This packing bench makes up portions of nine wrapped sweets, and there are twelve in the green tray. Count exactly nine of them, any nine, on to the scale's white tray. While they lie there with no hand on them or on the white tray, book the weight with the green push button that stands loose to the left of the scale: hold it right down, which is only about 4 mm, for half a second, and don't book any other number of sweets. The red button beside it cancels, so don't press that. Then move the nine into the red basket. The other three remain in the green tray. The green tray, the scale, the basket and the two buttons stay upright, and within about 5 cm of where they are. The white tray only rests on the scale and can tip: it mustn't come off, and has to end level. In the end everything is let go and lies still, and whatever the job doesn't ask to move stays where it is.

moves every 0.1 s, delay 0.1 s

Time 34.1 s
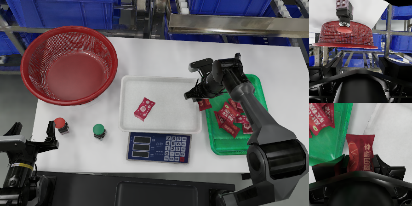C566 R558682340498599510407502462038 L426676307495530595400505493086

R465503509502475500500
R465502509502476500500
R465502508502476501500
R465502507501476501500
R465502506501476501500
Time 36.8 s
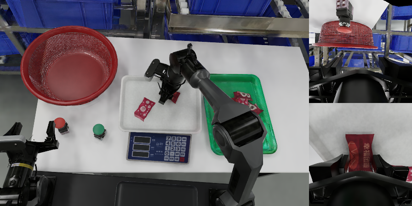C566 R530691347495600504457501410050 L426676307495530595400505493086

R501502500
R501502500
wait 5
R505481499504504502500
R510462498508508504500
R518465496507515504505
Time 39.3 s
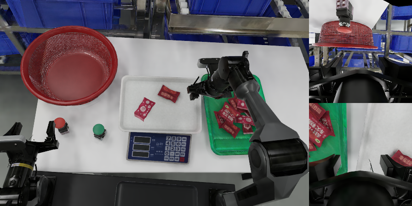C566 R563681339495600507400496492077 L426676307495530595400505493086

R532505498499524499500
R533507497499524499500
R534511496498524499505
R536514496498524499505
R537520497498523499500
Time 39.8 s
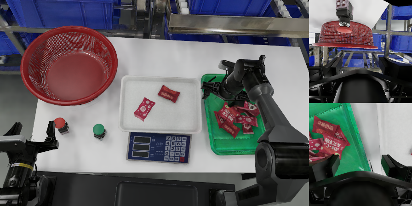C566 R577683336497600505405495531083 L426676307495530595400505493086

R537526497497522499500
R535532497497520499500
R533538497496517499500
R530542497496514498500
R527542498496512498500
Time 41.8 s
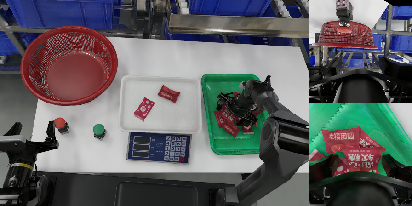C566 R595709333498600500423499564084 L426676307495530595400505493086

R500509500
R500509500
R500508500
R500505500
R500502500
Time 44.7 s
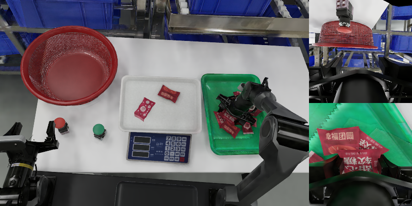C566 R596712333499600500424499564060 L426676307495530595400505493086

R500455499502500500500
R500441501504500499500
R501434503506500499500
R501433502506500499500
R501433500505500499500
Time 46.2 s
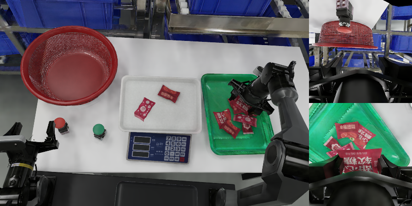C566 R595682333500600504423497564060 L426676307495530595400505493086

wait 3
R487500497500498501500
R474500494500497501500
R464501491500496501500
R460503489499496501500
R460504489499496501500
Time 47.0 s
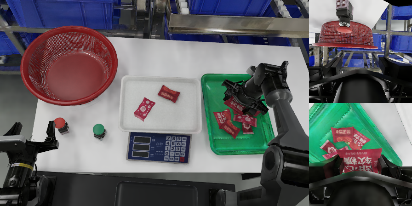C566 R588681332500600505421497561060 L426676307495530595400505493086

R460504489499496501500
R460504489499497501500
R461504490499497501500
R461504490499497501500
R461504489499496501500
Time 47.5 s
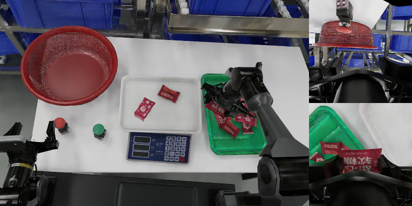C566 R570680329499600505417497556060 L426676307495530595400505493086

R461505489499496501500
R461505489499496501500
R462505489499497501500
R462505489499497501500
R461505490499497501500
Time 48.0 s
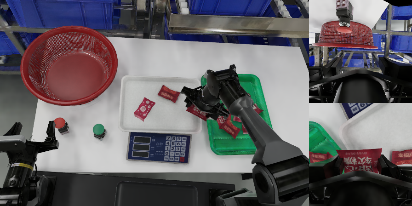C566 R554680325499600505413497550060 L426676307495530595400505493086

R460504491499497501500
R461506493499497501500
R466509493498497500500
R474510495
R483514497497499499500
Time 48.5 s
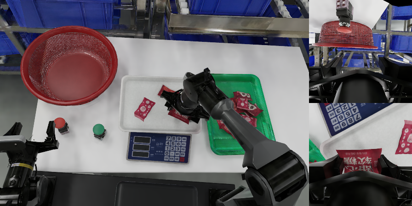C566 R539681322498600505411496545060 L426676307495530595400505493086

R489518499497500499500
R493519500496500498500
R494518500497500499500
R494516500497500499500
R495514500
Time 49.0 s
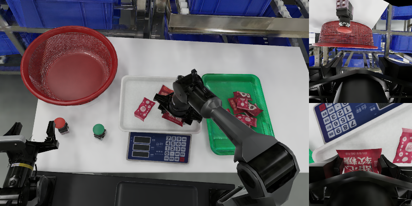C566 R535685321500600501410499544060 L426676307495530595400505493086

R496511500
R497508500
R498507500
R499506500
R499506500
R499506500
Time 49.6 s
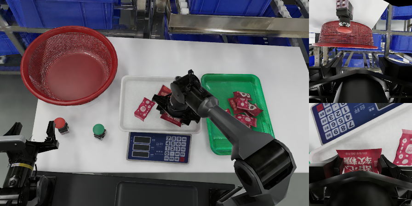C566 R534687321500600501410500544060 L426676307495530595400505493086

R499508499
R499510499
R500510498
R500507498499500500520
R500504498499500500520
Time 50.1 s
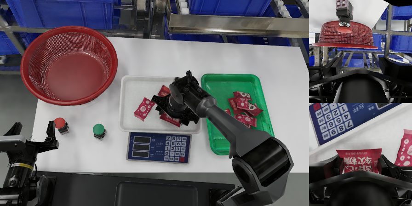C566 R534690322500600500410500544063 L426676307495530595400505493086

R500502498499500500511
R500502498
R500502498
R500502498
hold
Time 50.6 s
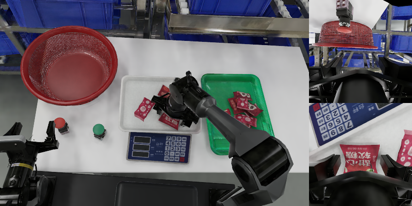C566 R534690321500600500410500544077 L426676307495530595400505493086

hold
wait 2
R506483500502496501500
R512467499504492502500
R520468500504487502500
R526477500503484500500
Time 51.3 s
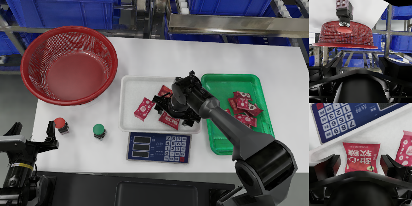C566 R536685321498600503407497538077 L426676307495530595400505493086

R528488500501482499495
R530495499500481498495
R530497499500481498495
R529497499500481498500
R528497499500481498500
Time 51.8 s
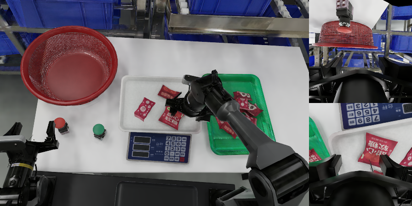C566 R546682321498600503401498515073 L426676307495530595400505493086

R528498499500481498500
R529498499500481498495
R528498499499481498495
R528498499499482498495
R528498498499482498500
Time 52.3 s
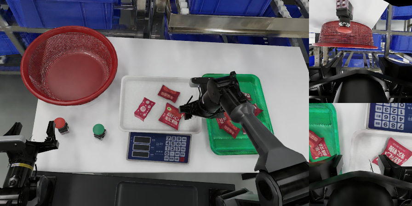C566 R558682321499600502401499487067 L426676307495530595400505493086

R528499498499482498500
R528499498499481498500
R528499498499482498495
R528499498499482498495
R528501497499482498495
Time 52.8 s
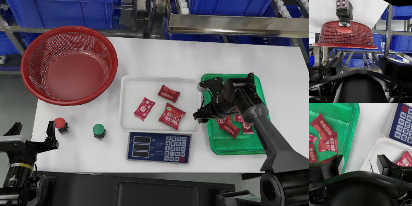C566 R567682320499600502406500465063 L426676307495530595400505493086

R528503497499482498500
R529505498499482498500
R529507499499482498500
R530511500500483498500
R530514500500483498500
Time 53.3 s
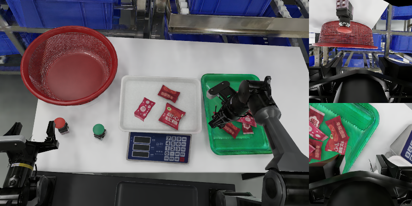C566 R578683319500600501418500443059 L426676307495530595400505493086

R532521501499484498500
R532526501498484498500
R532531501498485499500
R532534500498485499500
R528537500499488499500
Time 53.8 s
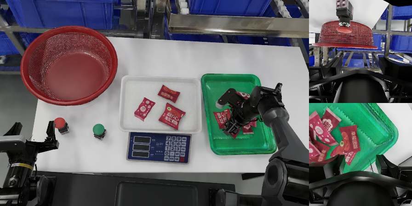C566 R590692318500600501432501427059 L426676307495530595400505493086

R522537500499490499500
R515528500499493499500
R509524500499496500500
R505523499
R504522498
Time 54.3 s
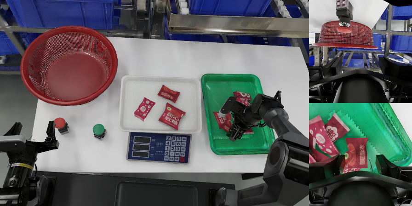C566 R596704319501600501440501420059 L426676307495530595400505493086

R503519498
R503515499
R502510499
R502506498
R502503497
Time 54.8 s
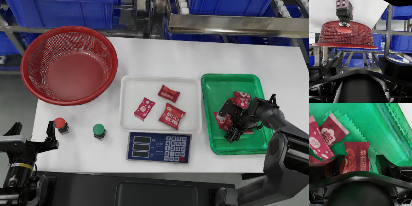C566 R596710319501600501440501420059 L426676307495530595400505493086

R502502497
R502502497
R502502497
R501505498
R500507499
R500509499
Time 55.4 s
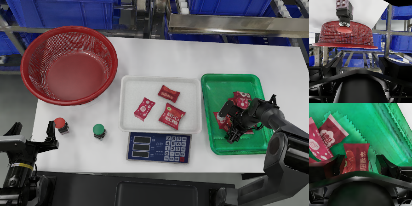C566 R597711318501600500440500420059 L426676307495530595400505493086

R500509500
R500509500
R500507500
R500506499
R500506499
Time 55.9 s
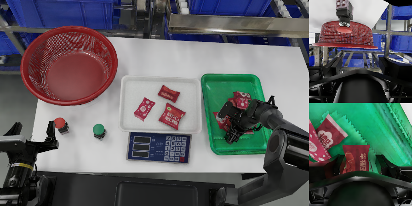C566 R597713318501600500440501420059 L426676307495530595400505493086

R500506499
R500505499
R500505499
R500505499
R500505499
R500505499
R500505499
R500505498
R500505498
R500505499
R500505499
R500502498
R500498499
R500499498499500500495
R500499498499500500495
R500499499500500500492
R499499498499500500492
R498499497499500500495
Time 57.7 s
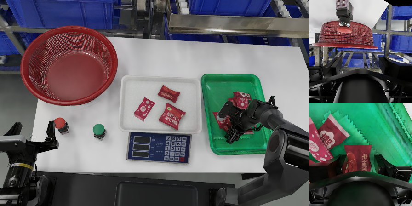C566 R597713319501600502440502420051 L426676307495530595400505493086

R498499496
R498499496
R498500496
R498500496
R499503497
R499506497
R499505497
R500505497
R500505498
R499505498
R499504498499500500495
R500505498499500500495
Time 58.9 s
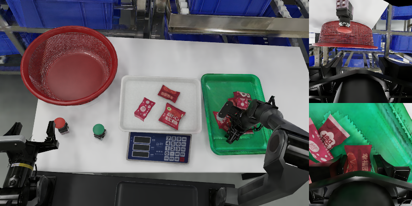C566 R598713319501600502440502420046 L426676307495530595400505493086

R499504497499500500492
R499504497498500500492
R499503497498499501492
R498503496498499501492
R498503496498499501492
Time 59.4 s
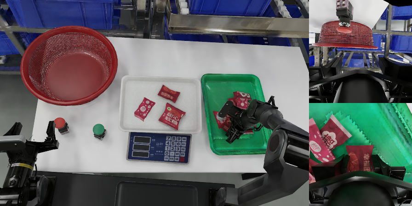C566 R598713320502600503439504421038 L426676307495530595400505493086

R499503496498499501495
R498503496498499501506
R498494496
R499485496
R499468495
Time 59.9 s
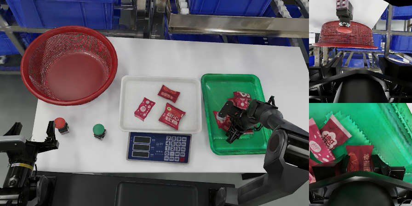C566 R598713319502600501440502420038 L426676307495530595400505493086

R499451497
R501437507504499499500
R503431513507500498500
R503430512507500498500
R502430509507500499500
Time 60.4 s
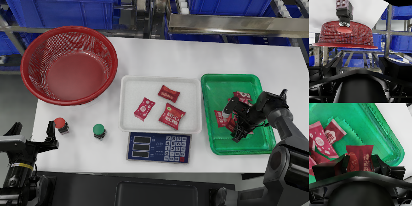C566 R596697315500600496440497420038 L426676307495530595400505493086

R502449508506500499500
R502469508506500499500
R502482509506500499500
R502486510506500499500
R502486510506500498500
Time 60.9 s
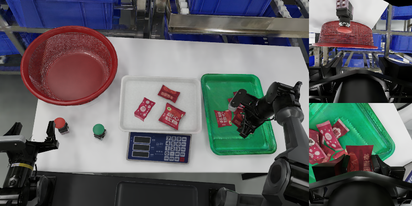C566 R596685315500600496440497420038 L426676307495530595400505493086

R502486510506500498500
R502488509505500499500
R502493506503500499500
R501497503
hold
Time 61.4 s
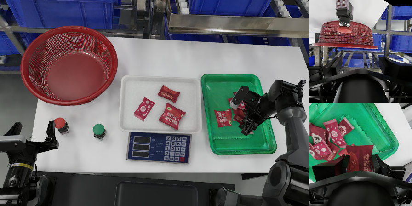C566 R597682318501600501440501420038 L426676307495530595400505493086

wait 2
R486499502501499501500
R472498504502498501500
R461498505502498502500
R458500504
R457501503501499502500
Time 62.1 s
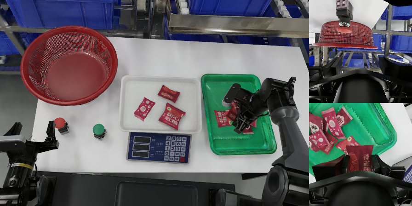C566 R589680320502600503443503418038 L426676307495530595400505493086

R457501503502499503500
R456501504502499503500
R456501505502499503500
R456500506502500503500
R457500508503500503500
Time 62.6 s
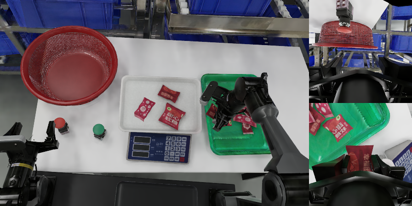C566 R569679321500600504447504415038 L426676307495530595400505493086

R456500509503500503500
R456501509502499503500
R455501510502499503500
R455501510502499503500
R455501509503499503500
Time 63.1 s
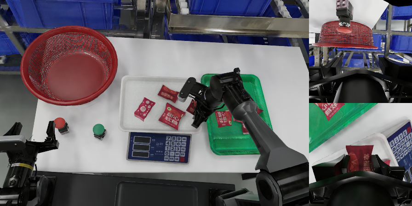C566 R554679324499600506450505414038 L426676307495530595400505493086

R456501509503499503500
R455500509503499504500
R455499510503499504500
R455499510503499503500
R455499510503499503500
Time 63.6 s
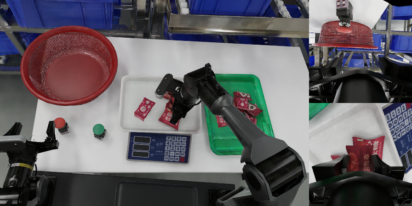C566 R536679327497600508453506412038 L426676307495530595400505493086

R456498509503499503500
R457497508503499503500
R459499507503499503500
R463500507503499502500
R472500506
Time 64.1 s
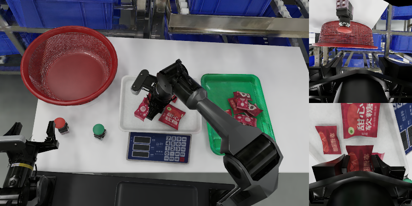C566 R518680330494599510455507411038 L426676307495530595400505493086

R482505505501500500500
R490508505500500499500
R494509505500500499500
R495508504500500499500
R496505504
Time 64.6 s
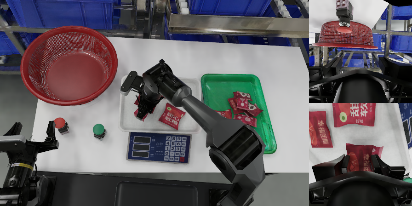C566 R512685331496600508456505410038 L426676307495530595400505493086

R496503504501501500500
R497499504
R497496504
R498494504
R499494504
